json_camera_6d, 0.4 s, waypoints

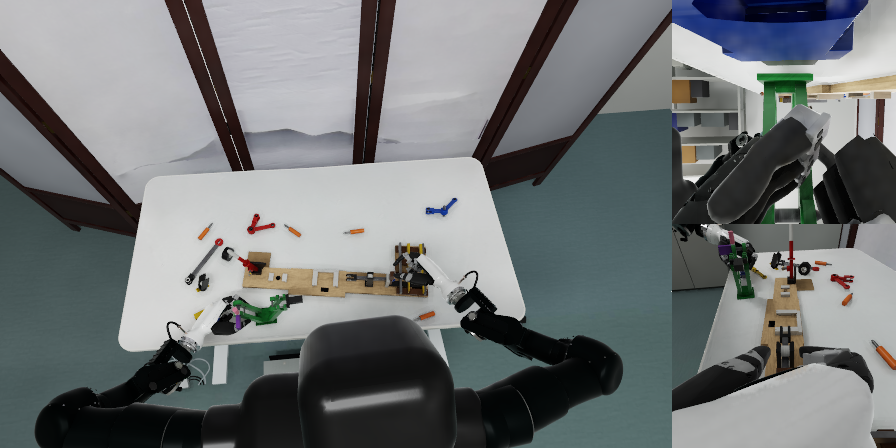R 160 125 1082, -96 8 26, 5 -87 48, 24, tips -18 141 185, -14 180 189, -25 143 149, -46 148 144, -68 151 138. L -243 246 1097, 96 -2 30, -16 -87 46, 38, tips 44 114 190, 44 189 193, 49 130 149, 69 135 140, 89 138 130. Camera 1143, 0 -47 -88
{"right": {"position": [0.160, 0.125, 1.082], "rotation": [-0.267, -0.479, -0.836, 0.053, -0.874, 0.483], "gripper": 0.024, "thumb": [-0.018, 0.141, 0.185], "index": [-0.014, 0.180, 0.189], "middle": [-0.025, 0.143, 0.149], "ring": [-0.046, 0.148, 0.144], "little": [-0.068, 0.151, 0.138]}, "left": {"position": [-0.243, 0.246, 1.097], "rotation": [-0.248, 0.487, 0.837, -0.162, -0.873, 0.460], "gripper": 0.038, "thumb": [0.044, 0.114, 0.190], "index": [0.044, 0.189, 0.193], "middle": [0.049, 0.130, 0.149], "ring": [0.069, 0.135, 0.140], "little": [0.089, 0.138, 0.130]}}

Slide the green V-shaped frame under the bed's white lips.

{"right": {"position": [0.160, 0.125, 1.082], "rotation": [-0.267, -0.481, -0.835, 0.054, -0.873, 0.485], "gripper": 0.031, "thumb": [-0.018, 0.141, 0.185], "index": [-0.014, 0.180, 0.189], "middle": [-0.025, 0.143, 0.149], "ring": [-0.046, 0.148, 0.144], "little": [-0.068, 0.151, 0.138]}, "left": {"position": [-0.243, 0.243, 1.090], "rotation": [-0.247, 0.486, 0.838, -0.161, -0.873, 0.460], "gripper": 0.000, "thumb": [0.044, 0.114, 0.190], "index": [0.044, 0.188, 0.194], "middle": [0.049, 0.130, 0.149], "ring": [0.069, 0.135, 0.140], "little": [0.089, 0.138, 0.130]}}
